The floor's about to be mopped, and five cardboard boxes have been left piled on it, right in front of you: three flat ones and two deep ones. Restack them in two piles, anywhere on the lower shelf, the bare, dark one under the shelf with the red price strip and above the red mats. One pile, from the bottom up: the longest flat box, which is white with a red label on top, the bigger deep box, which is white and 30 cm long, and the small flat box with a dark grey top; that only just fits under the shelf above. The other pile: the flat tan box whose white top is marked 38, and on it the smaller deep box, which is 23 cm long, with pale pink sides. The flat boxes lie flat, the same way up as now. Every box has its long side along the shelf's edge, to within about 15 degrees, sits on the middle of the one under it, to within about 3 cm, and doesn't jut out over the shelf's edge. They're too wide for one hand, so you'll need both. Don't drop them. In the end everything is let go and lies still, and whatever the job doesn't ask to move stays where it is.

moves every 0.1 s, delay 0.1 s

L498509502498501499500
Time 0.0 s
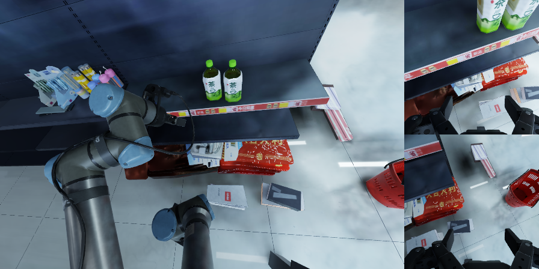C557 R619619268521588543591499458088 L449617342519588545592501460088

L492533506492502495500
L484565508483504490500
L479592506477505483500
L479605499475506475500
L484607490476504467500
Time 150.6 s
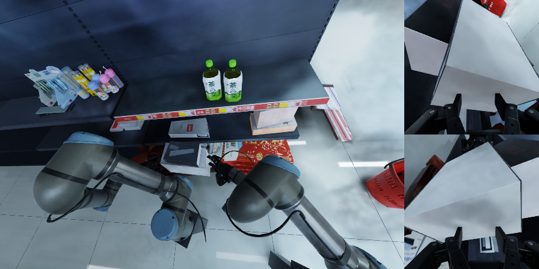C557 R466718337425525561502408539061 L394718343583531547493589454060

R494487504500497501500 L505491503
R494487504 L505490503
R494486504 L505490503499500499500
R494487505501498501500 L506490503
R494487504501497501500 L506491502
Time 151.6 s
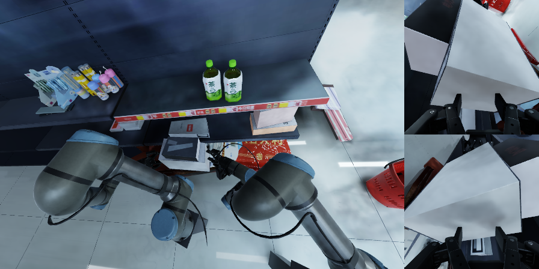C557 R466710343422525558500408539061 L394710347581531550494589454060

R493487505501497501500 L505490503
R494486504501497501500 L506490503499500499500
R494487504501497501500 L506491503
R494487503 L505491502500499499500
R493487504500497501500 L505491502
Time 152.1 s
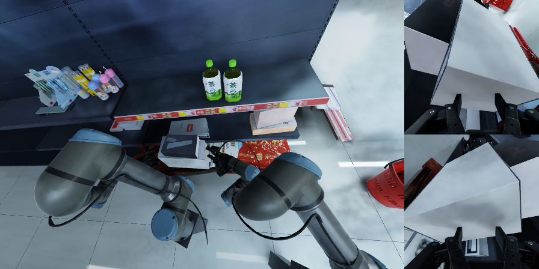C557 R466706346422524557500408539061 L393707349580531551495588454060

R493486504500497501500 L505490502
R493486504500497501500 L505491503499500499500
R494486504501497501500 L505491503
R494486504501497501500 L505490503
R494486504 L506490502499500499500
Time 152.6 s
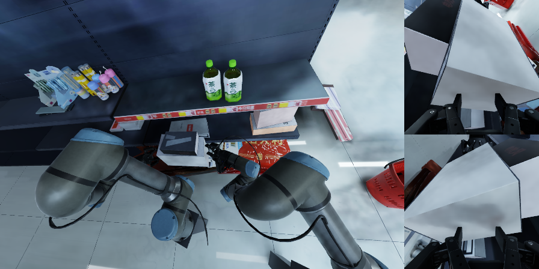C557 R466703349420525555499408540061 L393703351579531553496589454060

R493487503 L505491502
R493487504 L505491503499499499500
R493487504501497501500 L505491503
R493486505501497501500 L505491503
R493487504501497501500 L506491503499500499500
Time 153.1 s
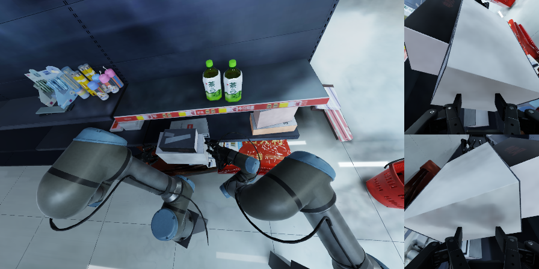C557 R466699352420524554499408540061 L393699353578532554497588453060

R493486504 L505491504
R494486504501497501500 L505490504
R493486504501497501500 L505491503500500499500
R493487503501497501500 L505492502
R493489504 L505493504
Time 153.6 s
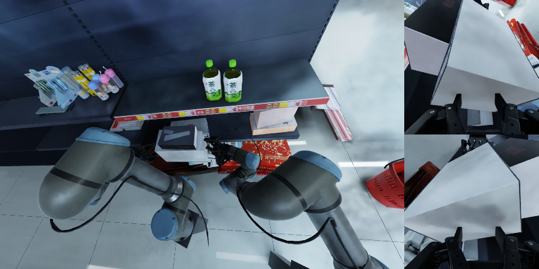C557 R466695356419524553499408540061 L393695355577532555497588453060

R493490505 L505494506499500498500
R493490507 L506494508
R493490507 L506495508
R493491507501497501500 L506495507
R493491506500497501500 L505495507499500499500
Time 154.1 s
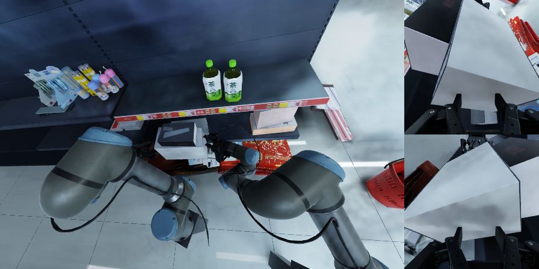C557 R465693360418524552498408540061 L392693358577531556498589453060

R493492506500497501500 L505495507
R493493505 L505496507
R493493506 L505497508
R494495506 L505499508
R494496507 L506500510
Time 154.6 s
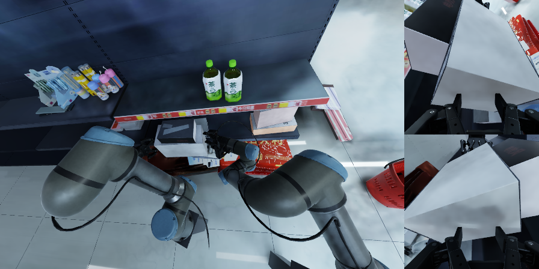C557 R465691364418524551498408540061 L392691362576531557499588453060

R494497507 L505500510
R493497508 L505500510
R493497508 L505500510
R493497508 L506500510
R493497506 L505500509
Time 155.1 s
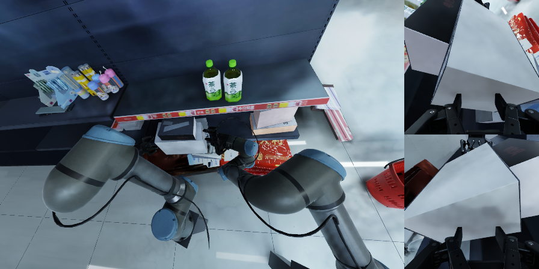C557 R465691369418524551498408540061 L392691367576531557499588453060

R493497506 L505500509
R493497506 L505501509
R493497507 L506501510
R493497507 L505501510
R493497507 L505500510
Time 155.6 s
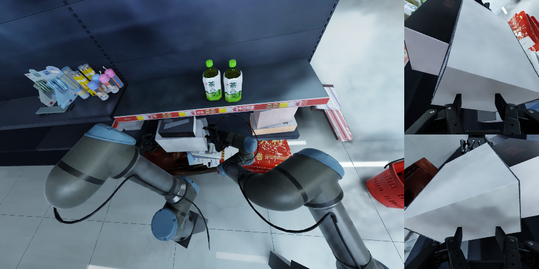C557 R465691374418524551498408540061 L392691371576531557499588453060

R493497507 L505500510
R493497507 L506500510
R493497507 L506501510
R493497507 L505501510
R493497507 L505501510
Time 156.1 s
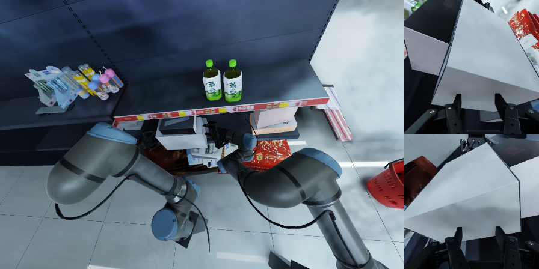C557 R465691379418524551498408540061 L392691376576531557499588453060

R493497507 L505501510
R493497507 L505501510
R493497507 L505501510
R493497507 L505500511
R493497507 L505500511
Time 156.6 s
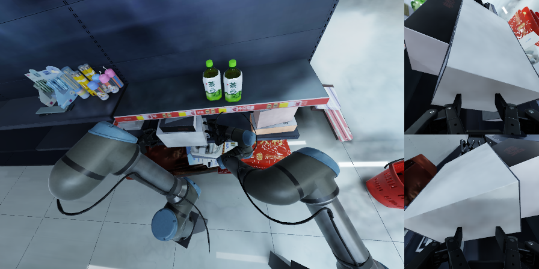C557 R465691384418524551498408540061 L392691381576531557499588453061

R493497506 L505500510
R493497506 L505501510
R493497507 L506501510
R492497508 L505501511
R492497507 L505501510
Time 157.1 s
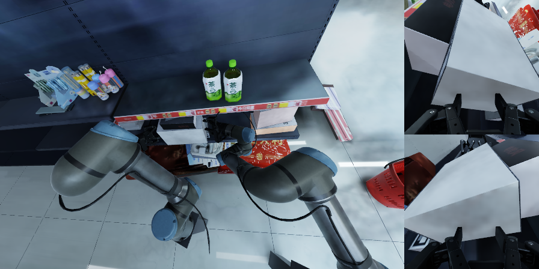C557 R465691388418524551498408540061 L392691386576531557499588453061

R492497506 L505501511
R493497506 L506501511
R492497507 L506501511
R492498507 L505501510
R492497507 L505501510
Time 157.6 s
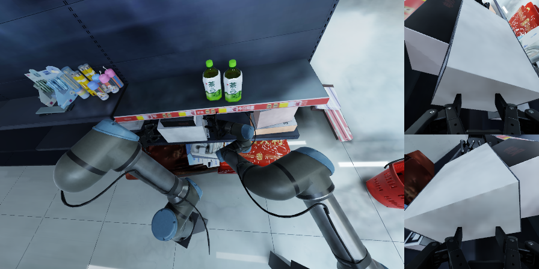C557 R465691393418524551498408540061 L392691391576531557499588453061

R492497506 L506501510
R492497506 L506501511
R492497506 L506501511
R492497507 L505501511
R492497507 L506501511
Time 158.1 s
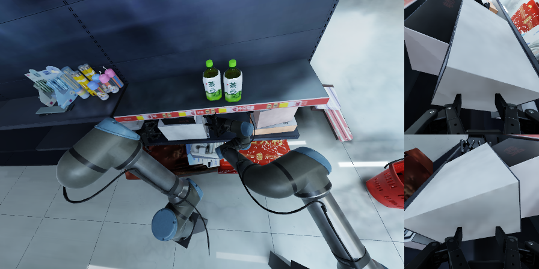C557 R465691398418524551498408540061 L392692396576531557499588453061

R492498506 L505501511
R492497506 L506501511
R492497506 L506501510
R492498507 L506501511
R492498506 L506501511
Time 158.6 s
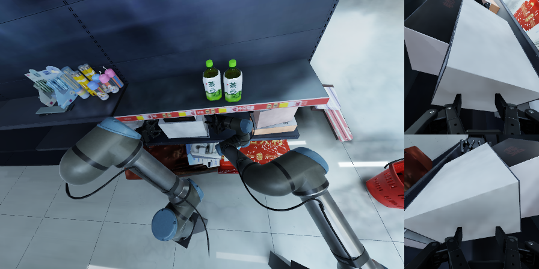C557 R465691403418524551498408540061 L392692401576531557499588453061

R492498506 L506501511
R492497505 L506501510
R492498505 L506501510
R492498504 L506501509
R492498504 L506501509
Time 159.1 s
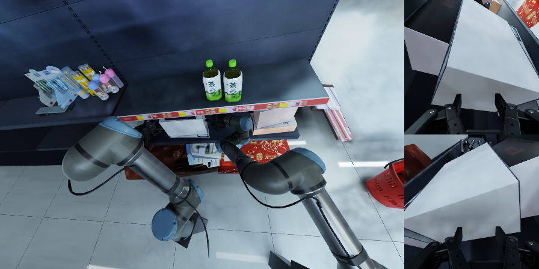C557 R465692408418524551498409540061 L392692405576531557499588453061

R491497503 L506501508
R491497501 L506501506
R492497500 L506500505
R492497499 L506500505
R492497499 L506500505
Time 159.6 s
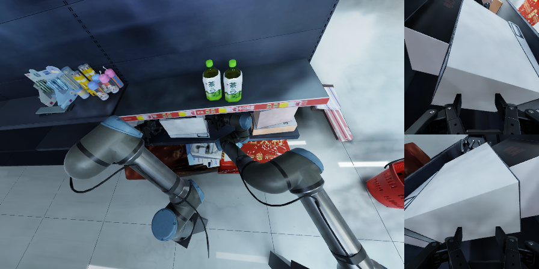C557 R465692410418524551498409540061 L392693408576531557499588453061

R491498498 L506502503
R491500497 L506503502
R491500497 L506504501
R492500496 L506503501
R492499496 L506503501
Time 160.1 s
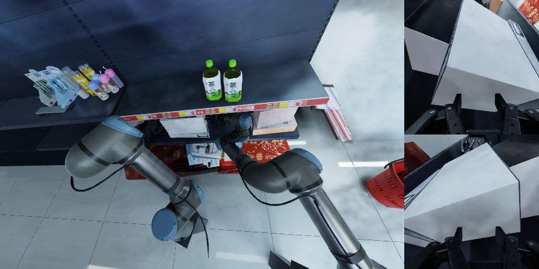C557 R465693411418524551498409540061 L392694409576531557499588453061

R492499496 L506503501
R492500496 L506503501
R492499496 L506503501
R492500496 L506503501
R492500496 L506504501
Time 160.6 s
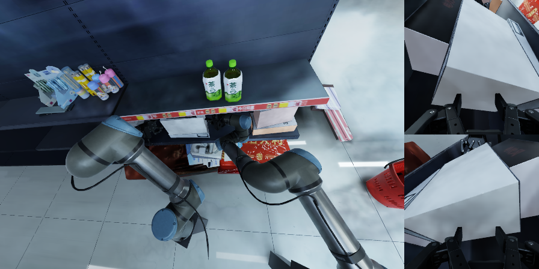C557 R465694412418524551498408540061 L392695409576531557499588453061

R492501496 L506504501
R492501496 L507504501
R492501496 L506504501
R492502496 L506504500
R492501496 L506504500
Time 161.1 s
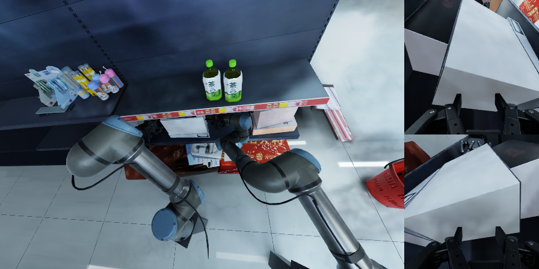C557 R465695412418524551498408540061 L392696410576531557499588453061

R492501496 L506503499
R492501496 L506503499
R492501496 L506503499
R492501495 L506503499
R500500500500500500500 L500500500500500500500
hold
R500500500 L499500500
R501500500
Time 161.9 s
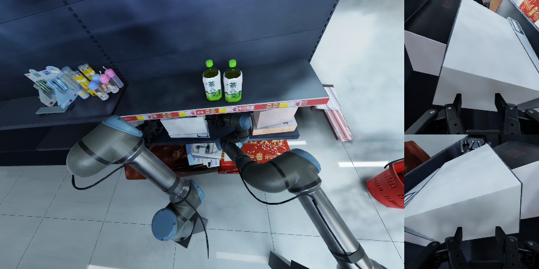C557 R465695412418523551499408540061 L392696410576531557499589454060

hold
hold
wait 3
R504500500 L496500500
R508500501 L492500500
R515494501 L485494500
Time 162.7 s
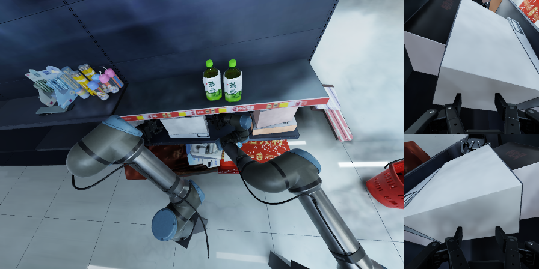C557 R466695412417524551499408540061 L391696410576531557499588453060

R519488501 L481488501
R514489497500500501527 L485490495500500499528
R506495493500500502527 L493494490501500498528
R500499489501500503526 L499498485501500498527
R498499488501500503513 L499498485501500498516
